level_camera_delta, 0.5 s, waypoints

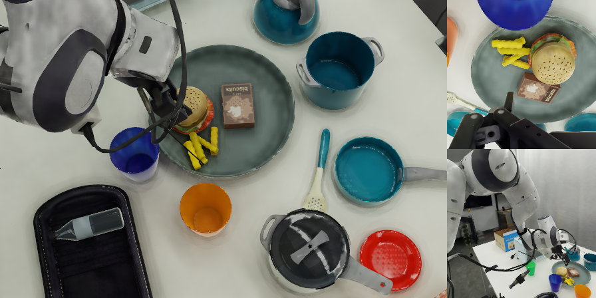R -71 780 412, 35 93 12, -38 2 93, 88. Camera 918, 0 93 38, 100 0 0

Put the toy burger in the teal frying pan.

R508588513504499497501
